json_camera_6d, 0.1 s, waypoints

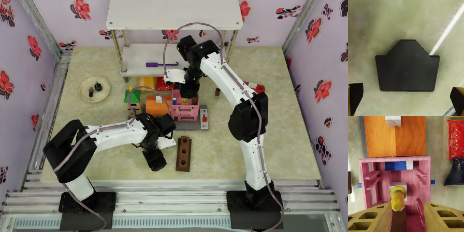R 41 -97 956, -25 42 87, 2 -90 44, 30. L -86 154 960, 0 49 87, 46 78 -43, 89. Camera 952, 0 -49 -87
{"right": {"position": [0.041, -0.097, 0.956], "rotation": [-0.969, -0.124, -0.213, 0.019, -0.898, 0.439], "gripper": 0.030}, "left": {"position": [-0.086, 0.154, 0.960], "rotation": [0.889, -0.399, 0.224, 0.458, 0.776, -0.434], "gripper": 0.089}}

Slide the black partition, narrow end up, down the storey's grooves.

{"right": {"position": [0.047, -0.091, 0.947], "rotation": [-0.976, -0.127, -0.174, 0.026, -0.871, 0.491], "gripper": 0.030}, "left": {"position": [-0.089, 0.165, 0.974], "rotation": [0.891, -0.393, 0.228, 0.454, 0.777, -0.437], "gripper": 0.089}}
